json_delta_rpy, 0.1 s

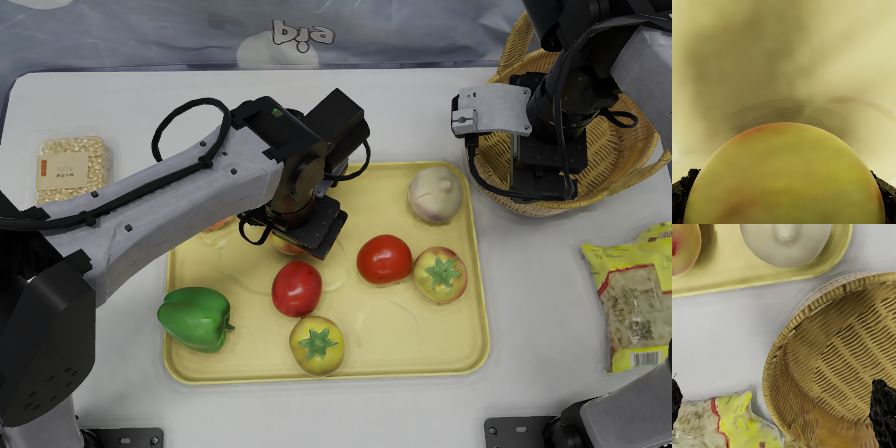R 314 -234 171, -2 -1 -100, 99 -14 -2, 93. L 275 34 50, 0 0 -100, -48 -88 0, 75. Camera 55 -7 721, 32 -2 -95, -3 -100 1

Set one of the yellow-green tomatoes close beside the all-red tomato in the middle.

{"right": {"grip": 1.00}, "left": {"position": {"x": -0.7, "y": -0.3, "z": -3.0}, "grip": 0.74}}
